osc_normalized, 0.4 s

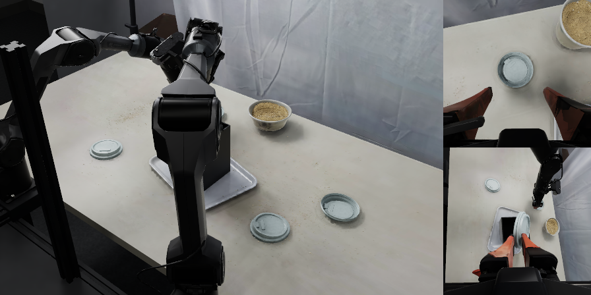R 299 -30 269, 33 44 -83, 94 -6 34, 15. L 524 169 60, 41 -12 -91, -24 -97 2, 99. Camera -454 -725 834, 63 52 -57, 63 -78 -1

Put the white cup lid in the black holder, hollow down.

[0.084, 0.010, -0.091, -0.207, -0.084, 0.104, 0.77, -0.001, 0.001, -0.006, -0.003, 0.007, -0.002, -1.00]
